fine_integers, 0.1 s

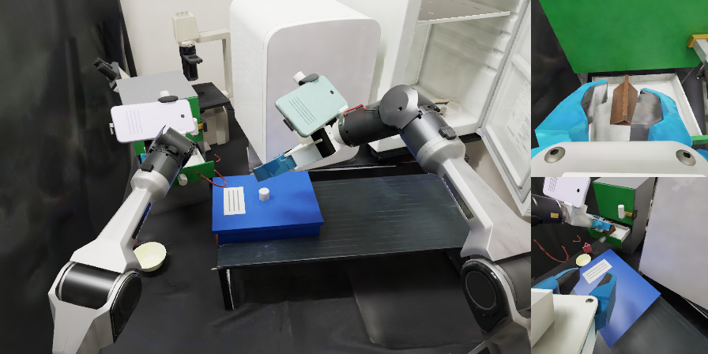R 386 -47 300, 56 58 -59, 72 -70 -1, 52. L 580 197 209, 82 18 -54, 22 -98 0, 38. Camera -219 32 744, 79 -9 -61, -12 -99 -1
38584,-4708,29957,-23267,-9726,-11690,5177,58003,19725,20916,-26498,-2954,-14542,3775

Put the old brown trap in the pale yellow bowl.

38586,-4711,29961,-23266,-9720,-11716,5246,58443,19547,20702,-26443,-2872,-14671,3792
